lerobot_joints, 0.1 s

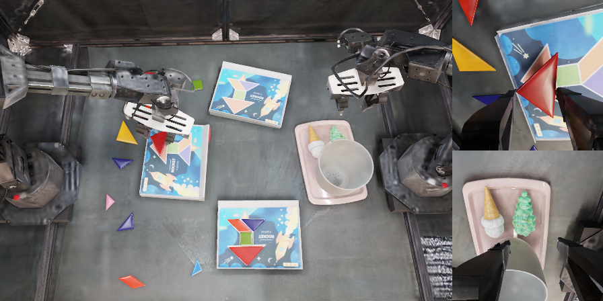R joints -34 -21 40 0 71 50, 127 -281 143, -2 -2 -100, 9 -100 2, 45. L joints 18 8 27 4 64 -59, 97 178 65, 0 17 -99, -29 -94 -16, 40. Camera -279 25 918, 37 -1 -93, -3 -100 0
{"right_j1.pos": -34.3, "right_j2.pos": -20.9, "right_j3.pos": 40.3, "right_j4.pos": 0.4, "right_j5.pos": 70.8, "right_j6.pos": 49.8, "right_grip.pos": 73, "left_j1.pos": 17.9, "left_j2.pos": 8.3, "left_j3.pos": 26.9, "left_j4.pos": 3.7, "left_j5.pos": 63.7, "left_j6.pos": -58.5, "left_grip.pos": 65}

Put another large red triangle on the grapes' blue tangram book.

{"right_j1.pos": -34.3, "right_j2.pos": -20.9, "right_j3.pos": 40.3, "right_j4.pos": 0.4, "right_j5.pos": 70.8, "right_j6.pos": 49.8, "right_grip.pos": 73, "left_j1.pos": 16.7, "left_j2.pos": 8.6, "left_j3.pos": 27.8, "left_j4.pos": 4.2, "left_j5.pos": 63.0, "left_j6.pos": -64.8, "left_grip.pos": 48}
